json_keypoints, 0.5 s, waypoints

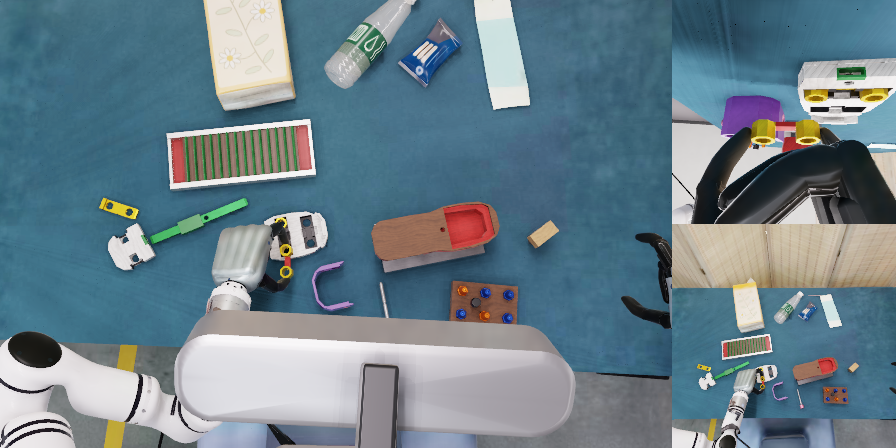R 332 -408 208, 38 65 -66, 88 -3 48, 83, tips -30 85 131, -40 151 140, -43 79 92, -54 79 74, -68 84 61. L 347 90 55, 2 -79 -62, 100 7 -6, 54, tips 34 86 126, 53 135 138, 49 78 87, 63 78 74, 72 83 55. Camera 209 1 1117, 19 1 -98, 3 -100 0
{"right": {"points": [285.8, -486.0, 286.5, 286.5, -406.5, 182.9, 377.1, -410.1, 232.2], "thumb": [-29.5, 84.6, 131.4], "index": [-39.9, 150.8, 139.9], "middle": [-42.7, 79.3, 92.4], "ring": [-54.3, 78.9, 74.1], "little": [-68.4, 84.2, 61.4]}, "left": {"points": [345.1, 184.5, 128.5, 384.0, 92.5, 52.4, 310.7, 87.5, 56.7], "thumb": [34.3, 85.9, 126.1], "index": [53.3, 134.5, 137.8], "middle": [49.4, 78.0, 86.6], "ring": [63.2, 78.2, 73.9], "little": [72.2, 83.5, 54.7]}}

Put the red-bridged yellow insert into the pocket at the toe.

{"right": {"points": [285.9, -486.0, 286.5, 284.8, -406.5, 181.8, 378.8, -410.2, 232.8], "index": [-39.9, 150.6, 139.9]}, "left": {"points": [373.3, 169.6, 120.1, 411.5, 73.5, 53.7, 359.8, 63.7, 59.2], "thumb": [34.5, 85.3, 126.5], "ring": [63.2, 78.2, 73.8]}}
